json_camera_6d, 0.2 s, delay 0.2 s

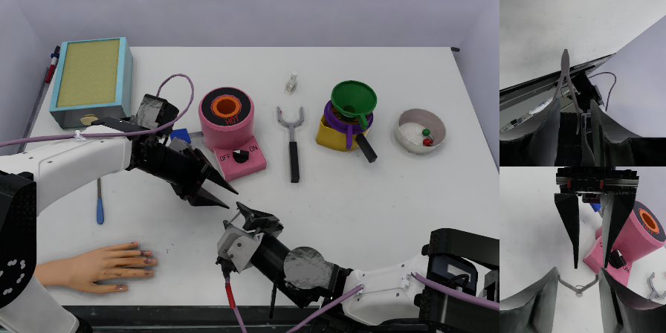R -30 90 659, -74 -55 39, 53 -83 -17, 37. L -46 56 695, 71 37 59, 55 -83 -13, 27. Camera 727, 1 -51 -86
{"right": {"position": [-0.030, 0.090, 0.659], "rotation": [-0.417, -0.086, -0.905, 0.534, -0.828, -0.168], "gripper": 0.037}, "left": {"position": [-0.046, 0.056, 0.695], "rotation": [-0.439, -0.418, 0.795, 0.546, -0.827, -0.134], "gripper": 0.027}}

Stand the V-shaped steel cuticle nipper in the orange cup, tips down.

{"right": {"position": [-0.030, 0.090, 0.659], "rotation": [-0.415, -0.086, -0.906, 0.535, -0.828, -0.167], "gripper": 0.000}, "left": {"position": [-0.047, 0.049, 0.689], "rotation": [-0.423, -0.437, 0.794, 0.542, -0.824, -0.165], "gripper": 0.028}}
